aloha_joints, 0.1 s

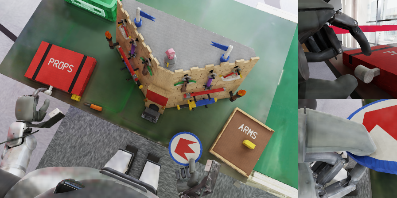R joints 37 -2 18 -116 -21 -27 28, 224 -191 65, 69 72 2, 17 -14 -98, 6, tips 96 107 119, 77 134 114, 44 105 59, 26 112 67, 5 111 69. L joints 26 6 23 -81 -57 33 -18, 249 454 55, 65 1 -76, -71 -34 -61, 37, tips 47 -97 137, 37 -164 131, 12 -108 69, -7 -113 76, -29 -111 74. Camera 183 -33 974, 22 9 -97, 36 -93 0
[0.453, 0.096, 0.401, -1.420, -0.997, 0.571, -0.320, 0.40, 0.047, -0.097, 0.137, 0.037, -0.164, 0.131, 0.012, -0.108, 0.069, -0.007, -0.113, 0.076, -0.029, -0.111, 0.074, 0.653, -0.042, 0.321, -2.032, -0.367, -0.476, 0.487, 0.06, 0.096, 0.107, 0.119, 0.077, 0.134, 0.114, 0.044, 0.105, 0.059, 0.026, 0.112, 0.067, 0.005, 0.111, 0.069]

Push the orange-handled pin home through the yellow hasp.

[0.506, 0.059, 0.377, -1.614, -1.119, 0.382, -0.242, 0.44, 0.047, -0.097, 0.137, 0.037, -0.165, 0.131, 0.012, -0.108, 0.069, -0.007, -0.113, 0.076, -0.029, -0.111, 0.074, 0.576, -0.090, 0.372, -2.036, -0.204, -0.386, 0.510, 0.00, 0.097, 0.107, 0.119, 0.077, 0.134, 0.114, 0.044, 0.105, 0.059, 0.026, 0.112, 0.067, 0.005, 0.111, 0.069]
